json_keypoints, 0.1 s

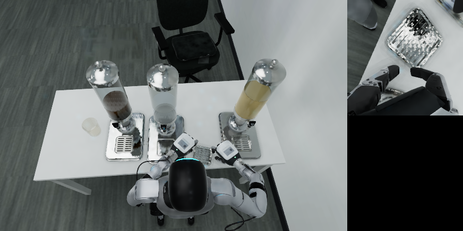R 233 -187 46, 16 32 -93, 82 48 30, 19, tips 11 114 167, 7 154 174, -1 112 104, -22 117 102, -41 127 102. L 269 -68 70, 9 -49 -87, 67 -61 42, 20, tips 13 114 161, 20 156 174, 17 112 102, 38 117 97, 57 126 94. Camera -125 38 1145, 48 0 -87, -1 -100 0
{"right": {"points": [213.4, -225.5, 158.3, 216.5, -196.8, 40.2, 248.7, -178.1, 52.1], "thumb": [11.4, 114.4, 167.4], "index": [7.3, 154.0, 174.5], "middle": [-1.3, 112.2, 104.5], "ring": [-21.9, 117.4, 101.9], "little": [-41.1, 127.1, 101.9]}, "left": {"points": [257.9, -8.8, 174.0, 282.2, -79.6, 78.1, 255.6, -55.4, 61.6], "thumb": [13.3, 114.4, 161.4], "index": [19.8, 155.9, 174.4], "middle": [17.0, 111.6, 101.8], "ring": [37.8, 116.9, 96.7], "little": [57.0, 125.9, 93.6]}}

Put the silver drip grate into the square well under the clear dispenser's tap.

{"right": {"points": [212.7, -229.9, 152.7, 223.4, -194.9, 37.0, 252.6, -178.1, 50.4], "thumb": [11.4, 114.3, 167.5], "index": [7.3, 154.1, 174.5]}, "left": {"points": [254.6, -11.5, 164.4, 282.3, -79.1, 67.6, 259.5, -56.1, 51.7]}}
